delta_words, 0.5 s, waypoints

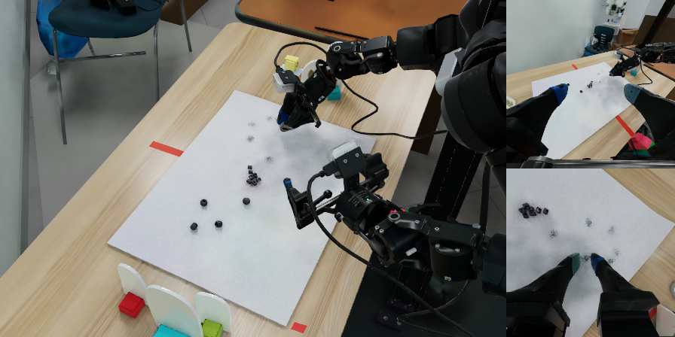R 63 832 916, -62 77 -16, -25 0 97, 16. L 98 650 609, -50 20 84, 85 -8 52, 95. Camera 870, 0 73 69, 100 0 0

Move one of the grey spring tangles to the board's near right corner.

R left 1 up 6 away 1 cw 1 close 16
